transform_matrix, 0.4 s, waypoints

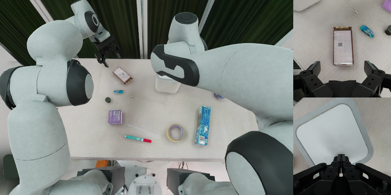R 531 -109 186, 0 0 -100, -55 -84 0, 1. L 652 211 99, -33 -35 -88, -73 68 0, 85. Camera 112 0 865, 38 1 -92, 3 -100 0
right matrix: 0.838 -0.546 0.000 0.531 -0.546 -0.838 0.002 -0.109 -0.001 -0.002 -1.000 0.186; gripper: 0.001
left matrix: -0.598 -0.730 -0.330 0.652 -0.641 0.683 -0.349 0.211 0.481 0.003 -0.877 0.099; gripper: 0.085

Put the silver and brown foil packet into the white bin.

right matrix: 0.838 -0.544 0.035 0.494 -0.545 -0.835 0.082 -0.139 -0.015 -0.088 -0.996 0.256; gripper: 0.000
left matrix: -0.586 -0.745 -0.318 0.634 -0.656 0.667 -0.353 0.195 0.475 0.002 -0.880 0.040
